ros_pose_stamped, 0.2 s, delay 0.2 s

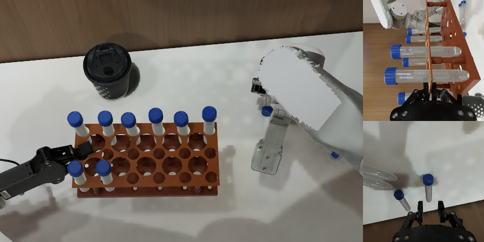R 662 -179 70, 40 -7 -92, 32 94 6, 26. L 527 150 199, 35 -94 0, 0 1 -100, 4. Camera 208 35 970, 42 -4 -91, -10 -100 0
right_pose: {position: {x: 0.6621, y: -0.1787, z: 0.0703}, orientation: {x: 0.166, y: 0.964, z: -0.002, w: 0.206}}
right_gripper: {position: 0.0261}
left_pose: {position: {x: 0.5269, y: 0.1498, z: 0.1989}, orientation: {x: -0.126, y: 0.698, z: -0.694, w: 0.128}}
left_gripper: {position: 0.0039}

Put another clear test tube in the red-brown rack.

right_pose: {position: {x: 0.6662, y: -0.1788, z: 0.0567}, orientation: {x: 0.143, y: 0.965, z: -0.022, w: 0.220}}
right_gripper: {position: 0.0255}
left_pose: {position: {x: 0.5268, y: 0.1498, z: 0.1989}, orientation: {x: -0.126, y: 0.698, z: -0.693, w: 0.128}}
left_gripper: {position: 0.0000}
